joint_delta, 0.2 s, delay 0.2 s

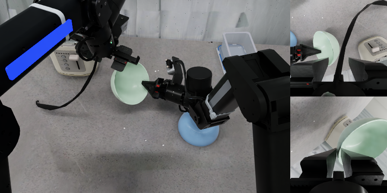R joints 15 133 54 57 -38 33, 449 -26 105, 55 78 -30, -41 56 72, 9. L joints -25 115 107 -63 -5 1, 423 74 238, 27 -5 -96, 42 90 7, 47. Camera -5 1 748, 54 -3 -84, -3 -100 2

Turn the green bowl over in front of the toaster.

R516523482621517556491 L500500500500500500502
